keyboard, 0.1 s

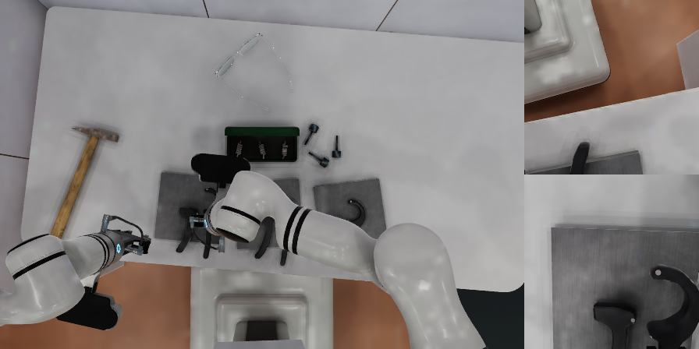R -112 811 -57, -26 96 -12, 97 25 -8, 17. L -255 767 -82, 0 100 1, -96 0 27, 28. Camera 868, 0 100 6, 100 0 0

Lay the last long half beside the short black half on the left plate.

R> a1 f8 x17
